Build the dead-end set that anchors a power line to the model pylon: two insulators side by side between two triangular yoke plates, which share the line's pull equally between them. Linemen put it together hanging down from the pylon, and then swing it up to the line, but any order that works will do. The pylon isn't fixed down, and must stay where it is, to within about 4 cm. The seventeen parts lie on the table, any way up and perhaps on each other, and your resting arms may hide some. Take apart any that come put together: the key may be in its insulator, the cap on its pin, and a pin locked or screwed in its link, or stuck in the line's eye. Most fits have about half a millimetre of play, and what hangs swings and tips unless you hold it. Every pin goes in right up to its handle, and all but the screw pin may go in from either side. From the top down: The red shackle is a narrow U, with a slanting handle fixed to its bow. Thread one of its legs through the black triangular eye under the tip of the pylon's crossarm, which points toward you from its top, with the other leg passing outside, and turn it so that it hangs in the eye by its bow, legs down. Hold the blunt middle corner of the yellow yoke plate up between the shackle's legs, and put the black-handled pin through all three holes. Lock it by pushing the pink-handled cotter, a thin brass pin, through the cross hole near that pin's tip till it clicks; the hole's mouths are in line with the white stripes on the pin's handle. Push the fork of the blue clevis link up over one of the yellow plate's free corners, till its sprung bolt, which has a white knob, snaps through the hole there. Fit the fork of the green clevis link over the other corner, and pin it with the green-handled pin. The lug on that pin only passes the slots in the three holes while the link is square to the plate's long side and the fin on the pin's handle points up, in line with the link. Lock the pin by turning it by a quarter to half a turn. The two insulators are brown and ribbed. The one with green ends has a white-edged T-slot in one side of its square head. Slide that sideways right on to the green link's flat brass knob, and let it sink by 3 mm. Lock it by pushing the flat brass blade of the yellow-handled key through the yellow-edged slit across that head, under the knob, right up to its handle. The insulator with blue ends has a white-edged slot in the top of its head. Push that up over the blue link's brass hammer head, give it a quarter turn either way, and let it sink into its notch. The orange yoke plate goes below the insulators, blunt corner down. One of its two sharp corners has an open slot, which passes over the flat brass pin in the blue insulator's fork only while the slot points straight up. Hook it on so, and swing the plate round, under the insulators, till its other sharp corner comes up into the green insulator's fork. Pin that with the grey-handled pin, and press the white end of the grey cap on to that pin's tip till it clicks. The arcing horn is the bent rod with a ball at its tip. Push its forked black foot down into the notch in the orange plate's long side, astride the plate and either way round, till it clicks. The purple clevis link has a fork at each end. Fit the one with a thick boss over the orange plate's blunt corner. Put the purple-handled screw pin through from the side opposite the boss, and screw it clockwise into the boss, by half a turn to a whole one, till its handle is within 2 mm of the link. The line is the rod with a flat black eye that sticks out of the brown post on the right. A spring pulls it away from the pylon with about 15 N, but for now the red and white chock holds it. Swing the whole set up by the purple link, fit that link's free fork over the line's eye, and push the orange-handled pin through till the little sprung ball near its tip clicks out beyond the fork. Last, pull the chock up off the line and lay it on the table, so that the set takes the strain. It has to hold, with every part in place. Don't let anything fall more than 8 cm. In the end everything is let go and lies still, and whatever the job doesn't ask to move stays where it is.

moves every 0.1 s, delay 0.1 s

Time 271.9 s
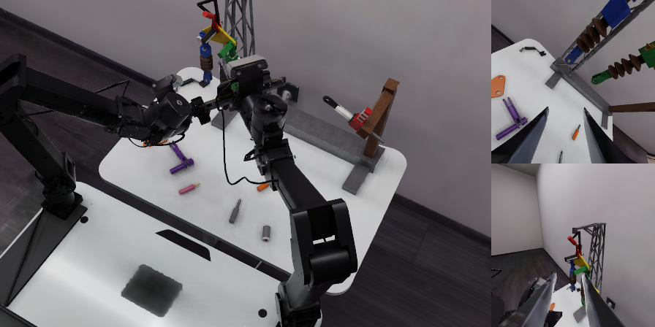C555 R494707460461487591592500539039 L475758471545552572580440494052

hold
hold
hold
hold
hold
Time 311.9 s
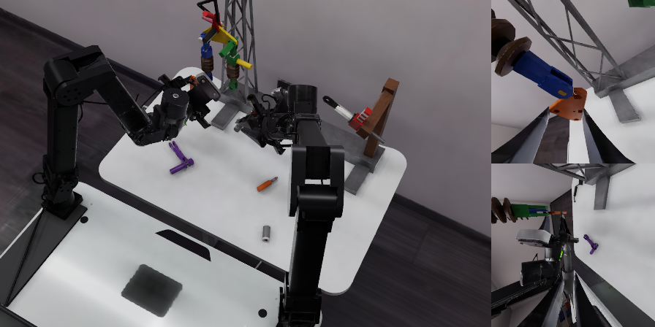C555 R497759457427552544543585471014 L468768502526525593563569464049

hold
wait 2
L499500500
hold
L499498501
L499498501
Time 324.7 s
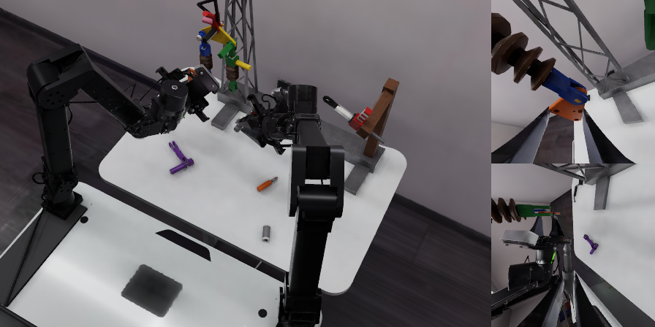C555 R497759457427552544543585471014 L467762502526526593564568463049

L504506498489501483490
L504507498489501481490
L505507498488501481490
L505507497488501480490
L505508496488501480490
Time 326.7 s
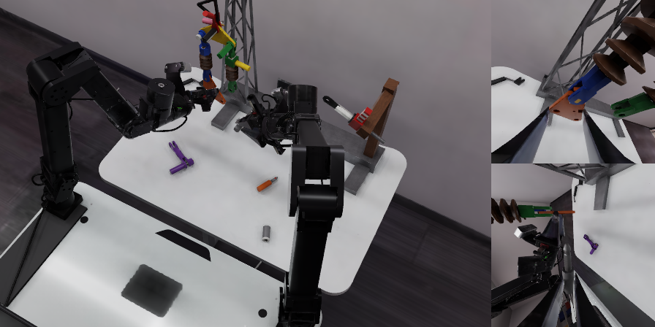C555 R497759457427552544543585471014 L480767495567529568568439459049

L506498495489501481490
L506497495488501481490
R490499508501499501490 L506497495488501480490
R480498517501498502490 L506497495488502480490
R484499515 L503498497493501488490
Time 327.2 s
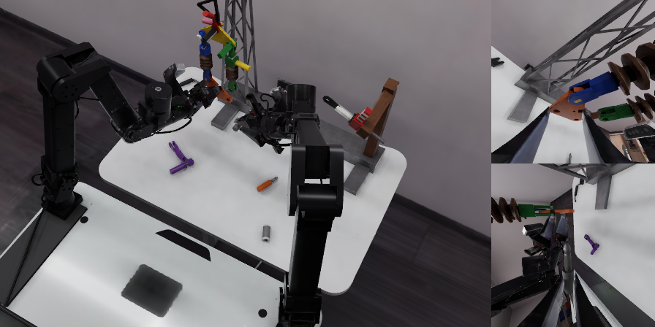C555 R495758458426551544543586472014 L483766493574520564548417471049

R486500514 L502497497494501489490
R487500515500500501490 L502498497494501489490
R484499516 L502498496493501488490
R490500510 L501499497495501493490
R493500508500500501490 L501499498496501494490
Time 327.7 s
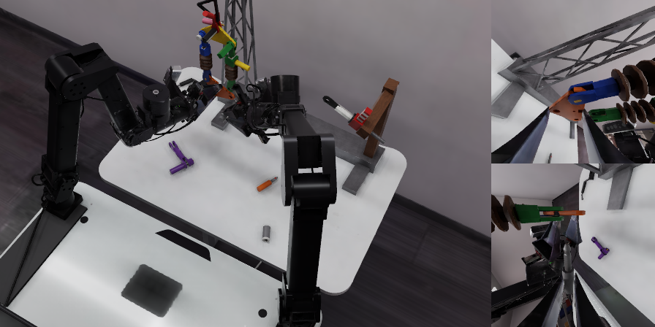C555 R487758464424550543542587473014 L484764493577513562532407481049

R493500509 L501500498497501495490
R492500509 L501500498497501494490
R493500508500499501490 L501500498497501495490
R494500507 L501500498498501496490
R494501507 L501500498498501496490
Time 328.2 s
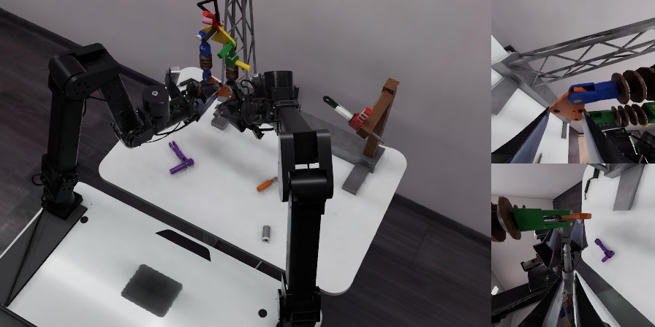C555 R484758468424549542541587474014 L485763492578510562523404486049

R493500506 L501500498498501496490
R495500506 L501500497498501497490
R497501504 L500501498
R499501503 L500502498
R500501502 L500502498
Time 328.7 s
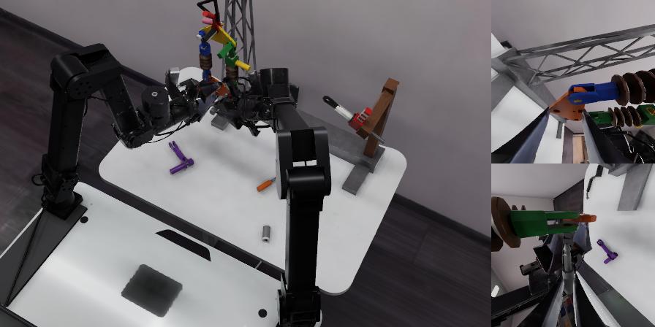C555 R482758469423549542541587474014 L485762492578508562519402489049

R500501502 L500502498
R500501502 L500502498
R500501502
hold
hold
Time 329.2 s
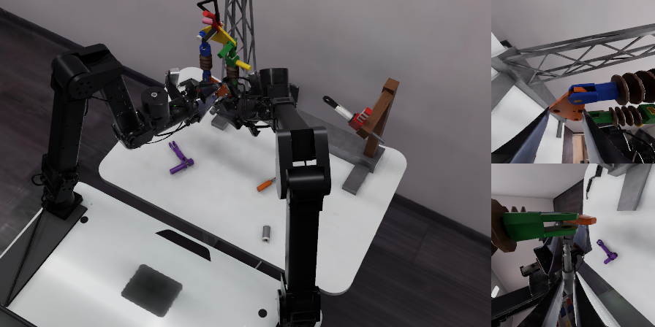C555 R482758469423549542541587474014 L485763492579508561519402489049

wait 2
R501501502 L502499499498501497490
R503501504 L504497498497501495490
R504501505 L504496498495501492490
R505501504501501500490 L502495499494501490490
R503501501 L501495500493500490490
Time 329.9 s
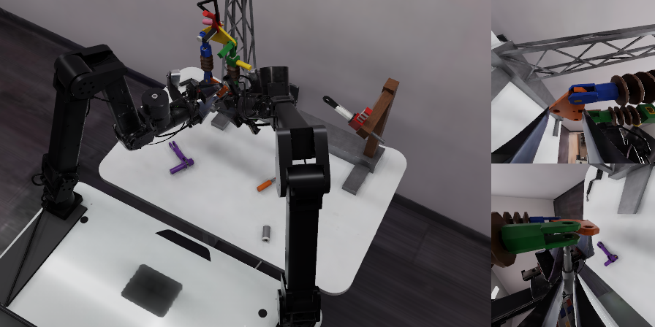C555 R483758471424548543541587474014 L486762491580505560512401493049

R502501500 L501494500493500489490
L501494501493500489490
L501494500494500489490
L501494500494500490490
L501494500494500490490
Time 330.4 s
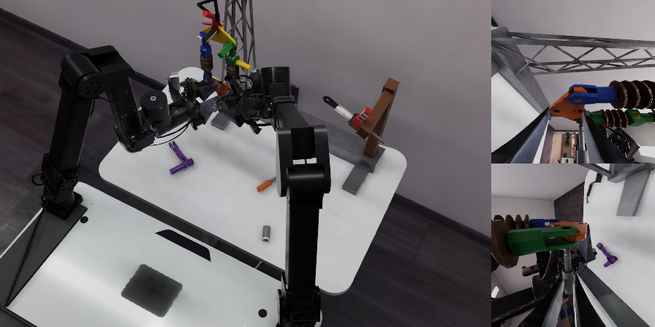C555 R483758472424548543541588474014 L486760491580499559498400501049

L501495500495500493490
L500497501497500496490
L500498501
L500498501
L500498502
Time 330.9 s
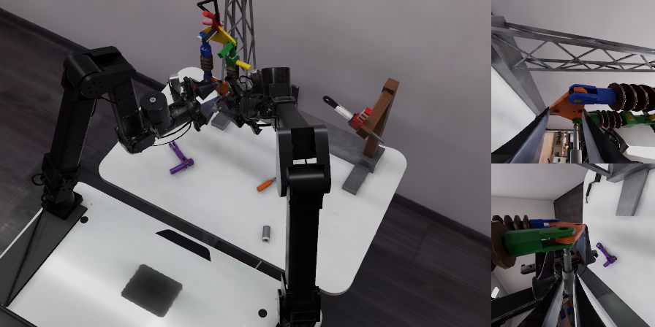C555 R483759472424548543541588474014 L487759490581497559492401506049

L500498502
hold
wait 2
R500498500499501500490
R499498500499502501490 L499499501
R499498499
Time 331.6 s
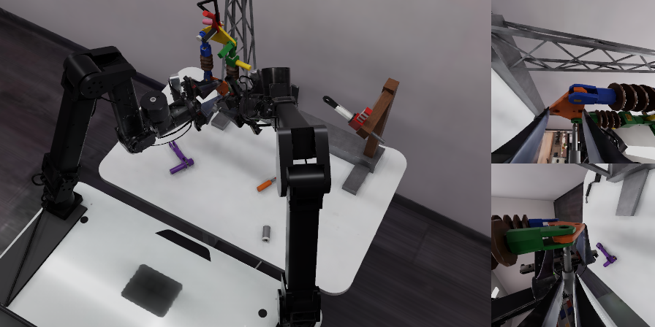C555 R483759471424548543541587473014 L487759490581496559491401506049

hold
hold
hold
hold
hold
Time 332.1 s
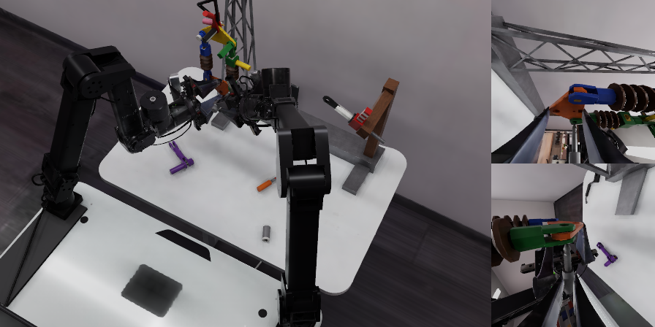C555 R483758471424548544540588472014 L487759491580496559491401506049

hold
hold
hold
R499500501 L499501500
R498500502501501500490 L498502501
R499500502 L498501501
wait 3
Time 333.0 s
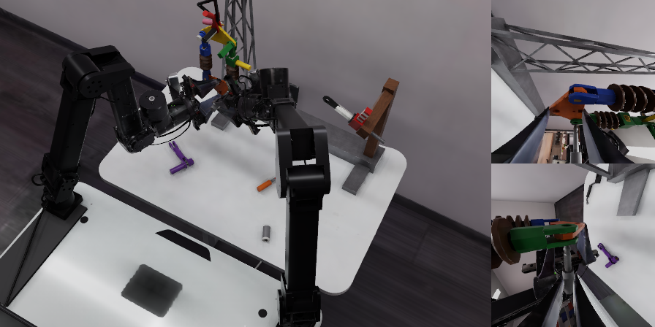C555 R483758472425548545539588473014 L486759491580496559491401506049

hold
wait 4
R501500501
R502499501
R502500502
R501500502
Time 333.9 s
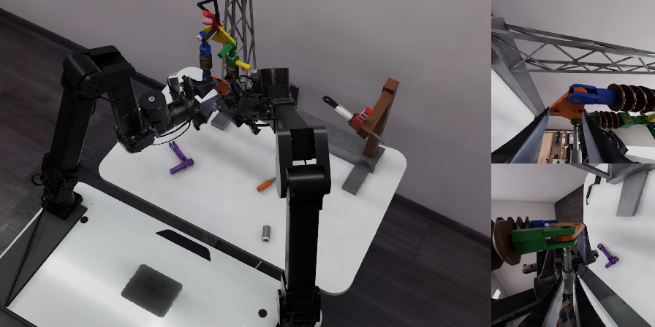C555 R483758472425548546539588473014 L486759491580496559491401506049

R501500502
R501501502
R501502502
R501502503
R500502502
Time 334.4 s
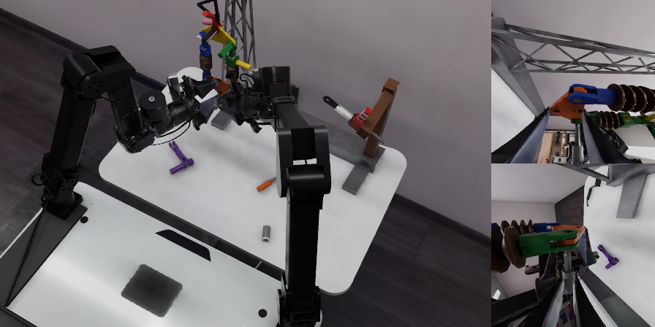C555 R484757473425548546539588473014 L486759491580496559491401506049

hold
hold
hold
R502501503
R504501506
R504500507
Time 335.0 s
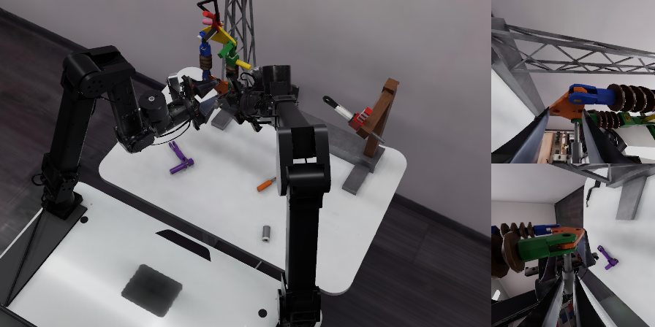C555 R484758474425548546539588473014 L486759491580496559491401506049

R505500507
R503500504
R503500504
R504500506
R504500506
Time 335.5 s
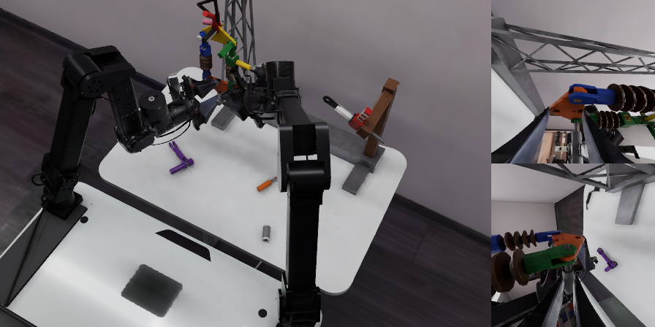C555 R486758477425548545539588473014 L486759491581496559491401506049

R503500505
R503500505
R503500504
R502500502
hold
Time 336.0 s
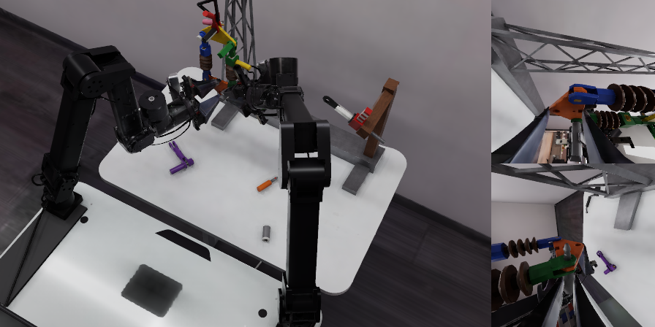C555 R487758479425548545539588473014 L486759491581496559491401506049

hold
hold
R500500500500500499515 L500500500500500500515
R500500500500500499515 L500500500500500500515
R500501500500500500513 L500500500500500500513
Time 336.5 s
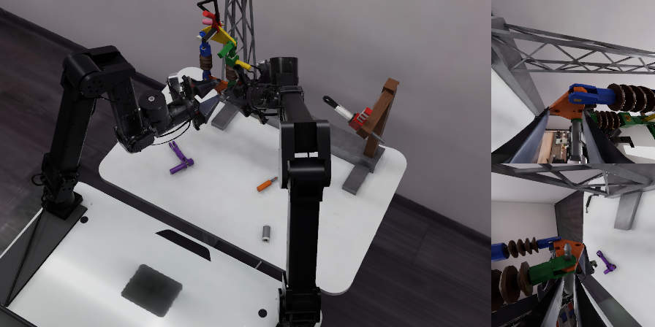C555 R488758480425548545540588473026 L486759491581496559490401506061

hold
hold
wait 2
R507496495 L500500488
R515491491 L499500476
R520486487 L501497478505498505500
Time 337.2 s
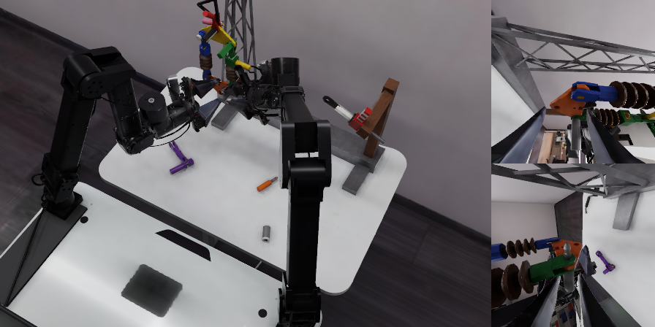C555 R489758479425548545540588472027 L486760489581497559491401507062

R521483486 L502493488509496510500
R510499481504494495506 L502494494511495515500
R500514476507489491506 L502499494511496518500
R495524472509485488500 L501501493511496519500
R495524471511484487500 L500501493511496519500
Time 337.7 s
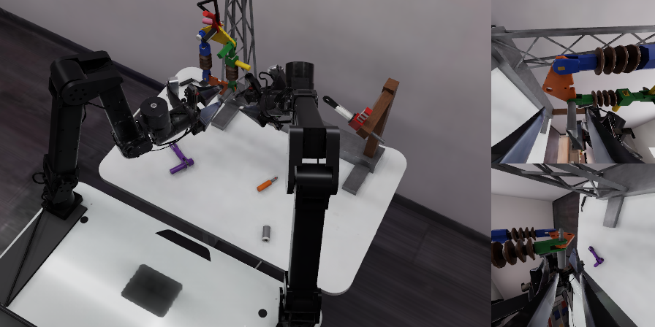C555 R495760470425552541549585481033 L487757482578503563511401491062

R496522472512484486500 L499500492512497518465
R496521472512484486500 L498500492512497518465
R498521472512483486500 L498499492511498518477
R498520472512483487500 L497499492511498519495
R499519473512483487500 L496499492511498519500
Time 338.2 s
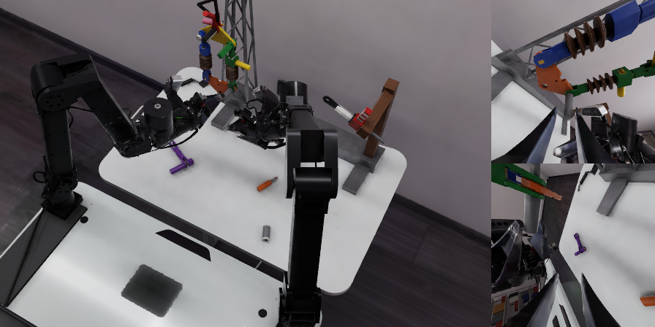C555 R494770459427560532565576507033 L487756479574510567533409477028

R499518473512482487500 L495499492511498519500
R500517473511482488500 L494498492511498518500
R501516473511482488500 L494498492511499518500
R502515474510481489500 L496499495508499512500
R502514475510481489500 L498501498504500507500
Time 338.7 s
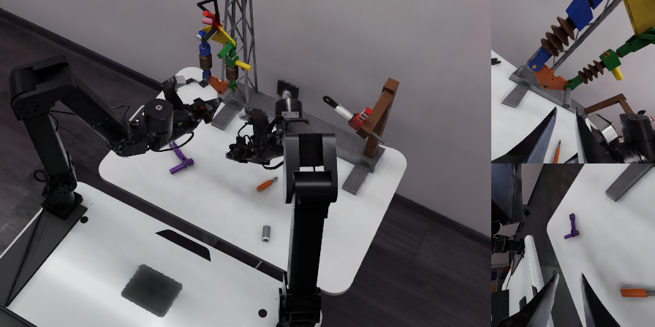C555 R495778448430568523571560537033 L484754475569517570555425464028

R502514475510481489500 L499502500501500503500
R502513475510480490500
R503511476510480490500
R504511476509480490500
R504510477509480491500
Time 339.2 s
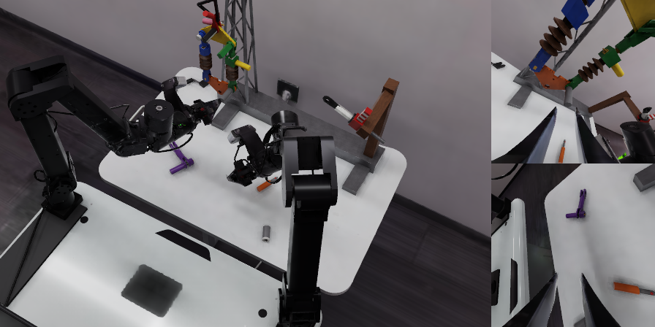C555 R496784439436575515563542565033 L484755475568519571558428462028

R505510477509480491500
R505509478508480491500
R505508479508479491500
R505507480508479492500
R506507480507479492500
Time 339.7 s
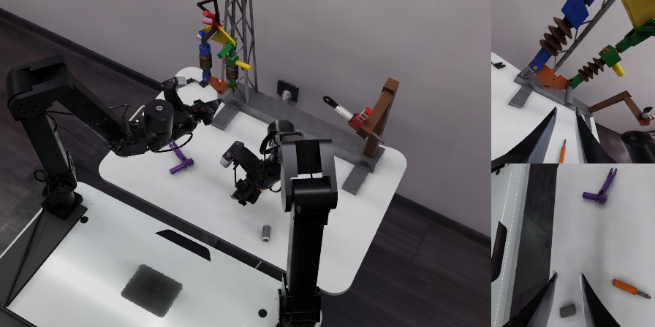C555 R498787431443582507544523587033 L484755475568519571559428462028

R507506481507479492500
R507506481507479492500
R507505482507479493500
R507504483507478493500
R507504484506478493500
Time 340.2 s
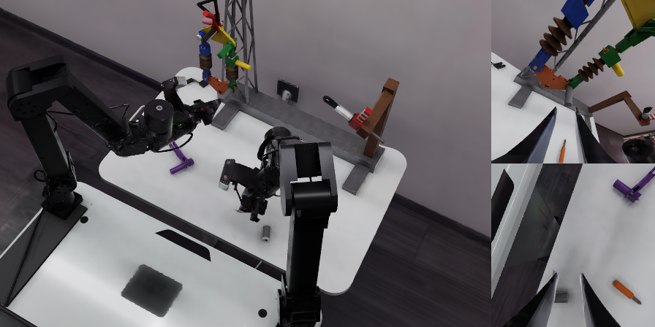C555 R500790425451587501515508599033 L484755475568519571559428462028

R507504484506478493500
R508504485505479493500
R508503485505478493500
R509503486505478493500
R509502486505478493500
